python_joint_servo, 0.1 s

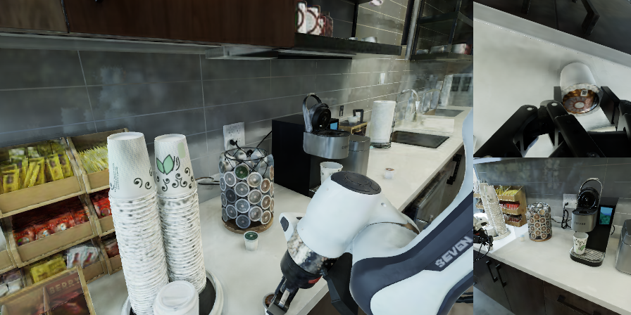R joints 10 -2 17 -152 -6 173 5, 452 240 46, 33 16 -93, -44 90 0, 44. Camera 160 516 524, 80 -51 -32, -55 -84 -4
arm.servo_j([0.169, -0.027, 0.303, -2.655, -0.099, 3.012, 0.094])
arm.gripper.move(0.044)

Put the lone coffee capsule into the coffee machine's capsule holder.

arm.servo_j([0.177, -0.093, 0.295, -2.644, -0.016, 2.932, 0.033])
arm.gripper.move(0.004)
